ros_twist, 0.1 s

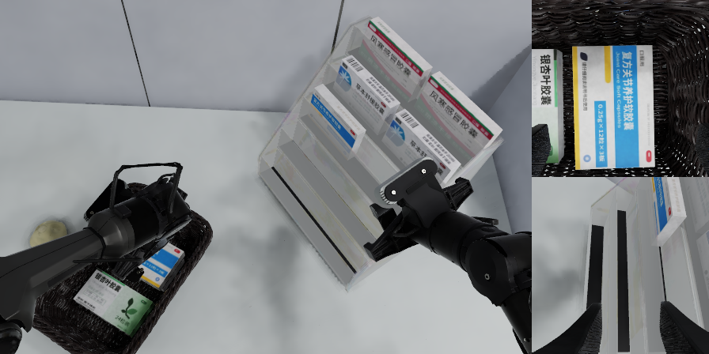R 302 -210 278, 66 28 -70, 55 -81 19, 40. L 297 165 130, 20 28 -94, 86 -51 3, 99. Camera -20 -7 897, 50 -3 -86, 1 -100 4

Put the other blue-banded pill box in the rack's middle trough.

right_twist: {linear: {x: 0.000, y: 0.000, z: 0.000}, angular: {x: 0.00, y: 0.00, z: 0.00}}
right_gripper: {position: 0.041}
left_twist: {linear: {x: 0.000, y: 0.000, z: 0.004}, angular: {x: 0.00, y: 0.00, z: 0.00}}
left_gripper: {position: 0.099}
